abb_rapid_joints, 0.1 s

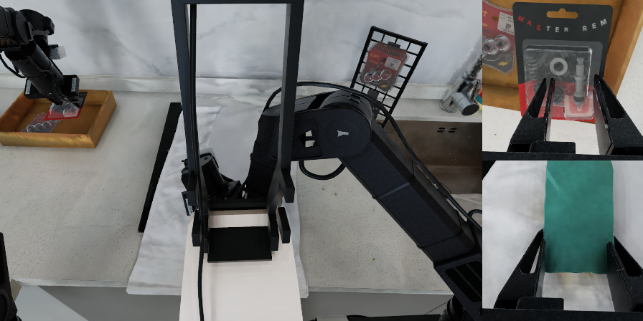R joints 62 138 -57 -55 -46 14, 292 64 17, 76 23 -61, 29 -96 0, 46. L joints 10 121 -108 37 -4 3, 500 403 93, 34 4 -94, 9 -100 0, 32. Camera -110 12 579, 65 -4 -76, -4 -100 2
T_ROB_R: MoveAbsJ [62.2,138.1,-57.3,-54.7,-46.3,13.9], vmax, fine, tool0;
T_ROB_R: g_MoveTo 45.9;
T_ROB_L: MoveAbsJ [10.2,121.4,-107.6,36.6,-3.5,2.5], vmax, fine, tool0;
T_ROB_L: g_MoveTo 31.8;

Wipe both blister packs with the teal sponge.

T_ROB_R: g_MoveTo 0.6;
T_ROB_L: MoveAbsJ [3.4,114.1,-100.6,36.3,-1.5,3.9], vmax, fine, tool0;
T_ROB_L: g_MoveTo 0.0;
